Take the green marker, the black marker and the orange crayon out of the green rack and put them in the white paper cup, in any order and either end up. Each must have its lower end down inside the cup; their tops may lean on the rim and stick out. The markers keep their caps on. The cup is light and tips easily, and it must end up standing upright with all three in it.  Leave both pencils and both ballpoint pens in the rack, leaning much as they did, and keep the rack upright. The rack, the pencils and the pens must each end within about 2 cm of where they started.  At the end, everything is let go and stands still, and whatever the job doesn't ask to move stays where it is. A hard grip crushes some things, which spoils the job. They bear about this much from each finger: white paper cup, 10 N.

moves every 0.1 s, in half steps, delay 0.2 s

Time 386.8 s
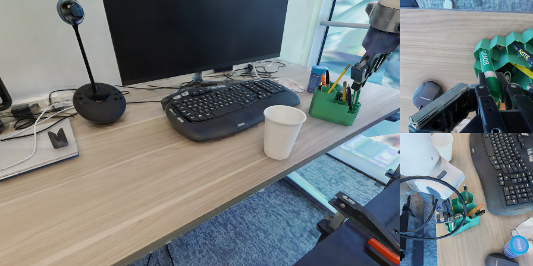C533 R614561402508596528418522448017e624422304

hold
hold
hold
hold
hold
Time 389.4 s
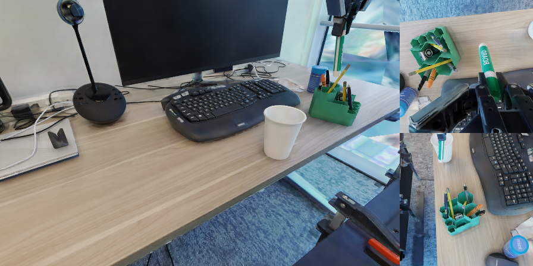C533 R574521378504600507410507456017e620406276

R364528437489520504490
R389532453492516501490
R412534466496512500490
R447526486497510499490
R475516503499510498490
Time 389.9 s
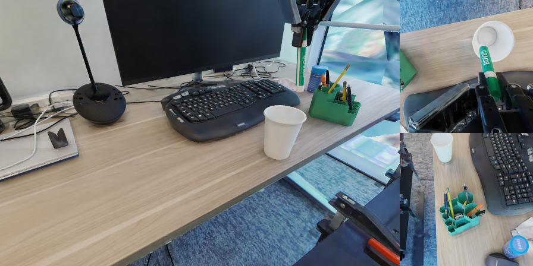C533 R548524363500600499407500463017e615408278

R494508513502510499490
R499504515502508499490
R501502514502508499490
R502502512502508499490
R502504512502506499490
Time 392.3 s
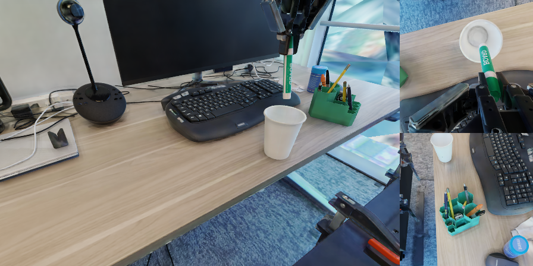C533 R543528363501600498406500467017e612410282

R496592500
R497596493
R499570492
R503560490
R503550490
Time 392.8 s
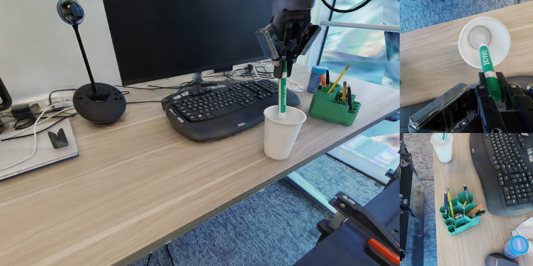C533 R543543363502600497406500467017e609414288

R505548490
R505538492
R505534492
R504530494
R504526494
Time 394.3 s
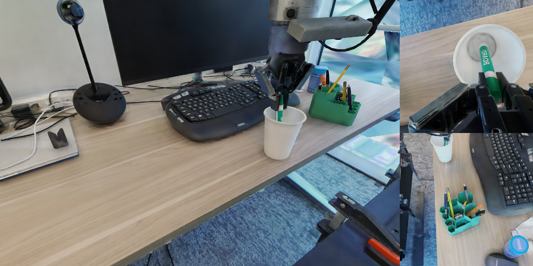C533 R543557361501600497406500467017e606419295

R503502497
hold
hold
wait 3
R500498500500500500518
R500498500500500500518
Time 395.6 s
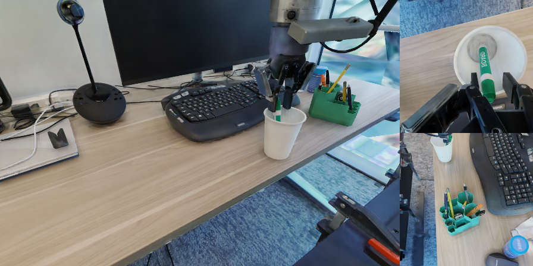C533 R544558361502600497406500467035e606419295

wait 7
R503472497
R505444496497500499500
R523410515498512494500
R542386531496522491500
R568400566497540486500
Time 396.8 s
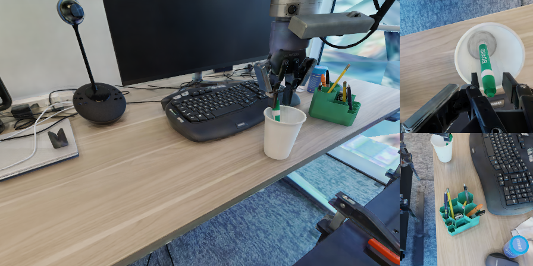C533 R544554362502600498406501467035e607418293

R587428593498554484500
R597466611497562482500
R600496620496564480500
R598512625496566478500
R593520629495566476500
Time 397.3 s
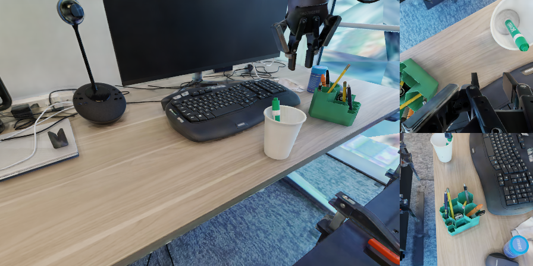C533 R560537378511599499401511499035e610415291

R591522634495566476500
R590522639497566475500
R592524642498564477500
R596528647498562477500
R595536645497552482500
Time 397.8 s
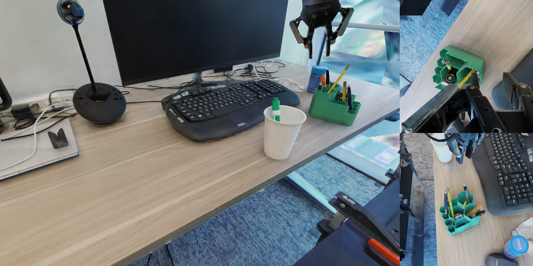C533 R579537397522597493410523537035e609424302

R592544642496544484500
R574552619496530489500
R555554599494520496500
R527546565493510498500
R506532538494506502500
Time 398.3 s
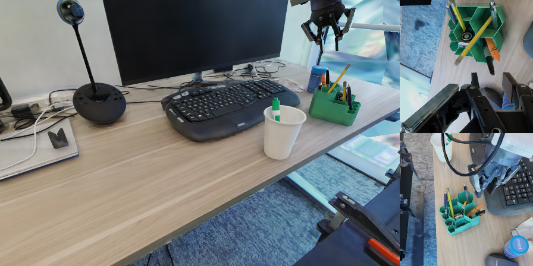C533 R598540420530594487427532561035e609441317

R495522519494502502500
R492514507495502504500
R493510503493502505500
R496512500493502503500
R493512503495500504500
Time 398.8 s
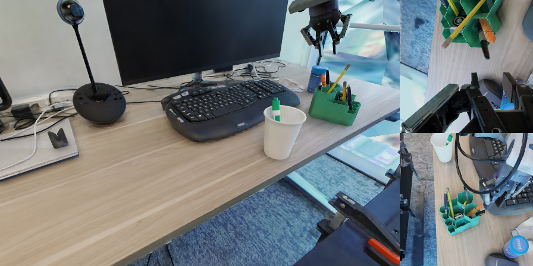C533 R601543426531594486430533563035e609452323

R491510505498500505500
R493504505498500507500
R495496504
R499492503
R501494502
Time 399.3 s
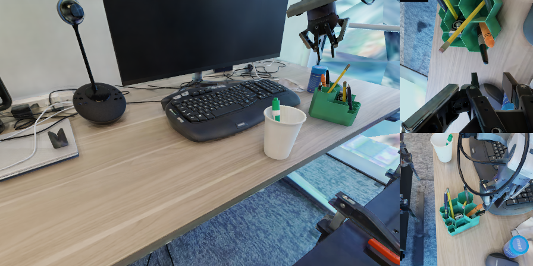C533 R600545427530594483430534563035e609455324

hold
R499500496
R499502496
R500502496
R500500496
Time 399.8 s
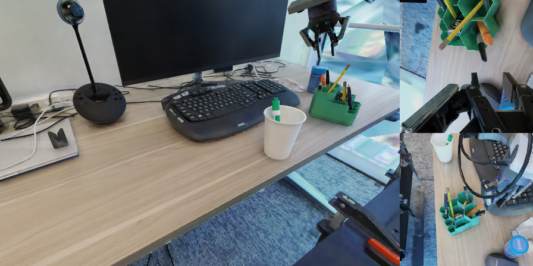C533 R600544427529594484430533563035e609455324

R503500497
R503500497
R503500497
R503500497
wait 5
R503516492
R507536484
R510550481
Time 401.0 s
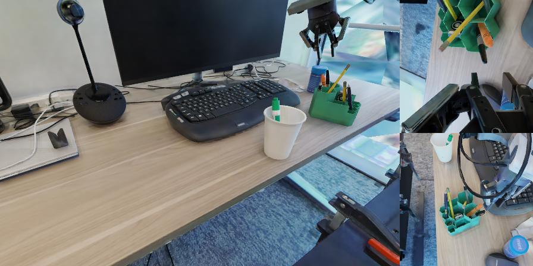C533 R600545427529594483430533563035e609455324

R510554481
R511546483
R509530490
R508520493506502498500
R505516496506502498500
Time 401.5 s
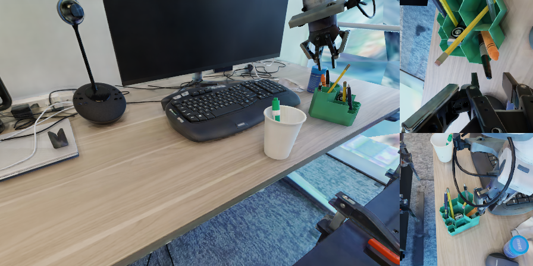C533 R601554423529594482429534561035e609454324

R505514496506502498500
R506516498506502498500
R506516498506502498500
R506518498506502498500
R506516500506502498500
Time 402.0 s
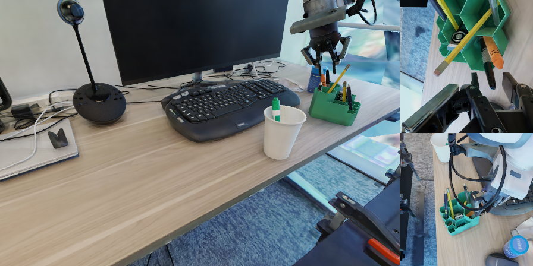C533 R602557421529594482429534562035e610453323

R505510502506502498500
R504504505506502498500
R503500507506502498500
R503498507506502498500
R503498507
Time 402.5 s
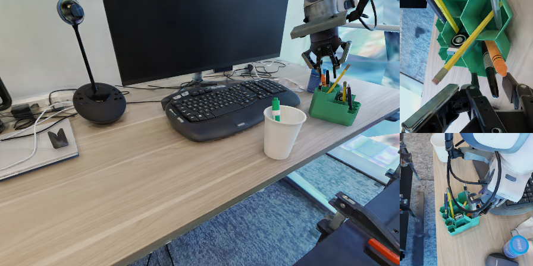C533 R602560420529594481429534562035e610452323

R504500505
R503500503
hold
hold
hold
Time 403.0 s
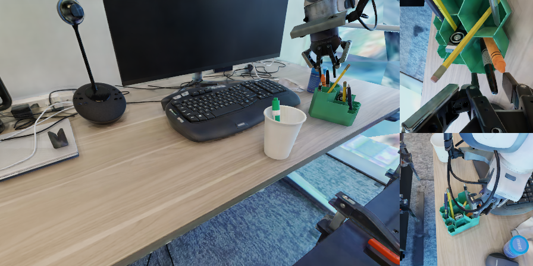C533 R603560421529594483430533563035e610452323

hold
hold
R498500501500500500465
R498500501500500500465
R498500501500500500468
R498500501500500500477
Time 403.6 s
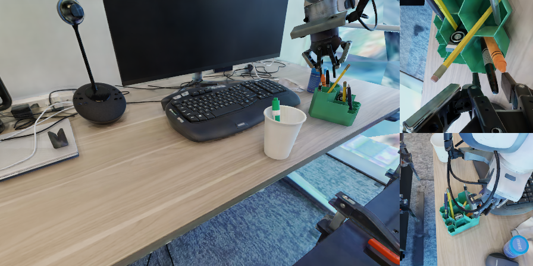C533 R603560421529594483430533563023e610452323

R498500501500500500486
R498500501500500500489
R498500501500500500489
R498500501500500500489
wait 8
R500488500
R502478499
R501460504497500499490
R502448506
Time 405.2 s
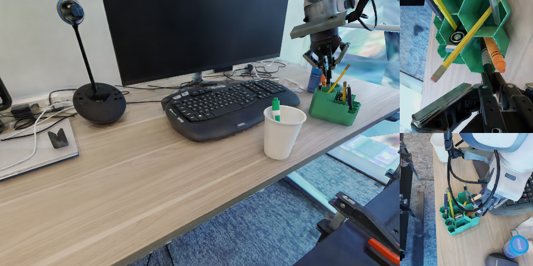C533 R603559421529594484430533563011e610452323

R501430508
R500418511
R499412513
R499410513
R494398513
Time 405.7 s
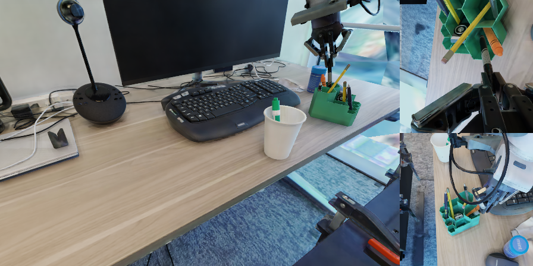C533 R602549423530594484431533564011e610450322

R488388513494496502490
R464378486500494504490
R444372460504490509490
R425402418507488512490
R441438409502488512490
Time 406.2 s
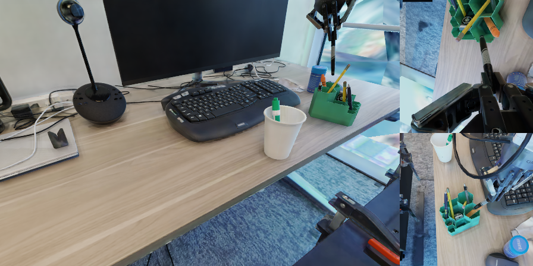C533 R600529426529595486431531565011e610446320

R437468381508488514490
R432494359511488517490
R426506336514488520490
R420506316517486521490
R418502306519486521490
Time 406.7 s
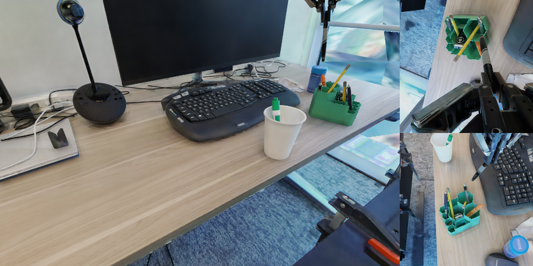C533 R585518414523597495423521561011e610428306

R422502305519486521490
R425502308519488521490
R430512321515490518490
R433520333513492516490
R446524366509496512490
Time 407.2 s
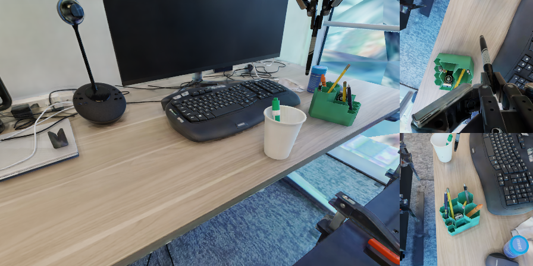C533 R565519385512599509416505554011e614410283

R458526396505500507490
R481518439
R495510472
R506504493
R508502499
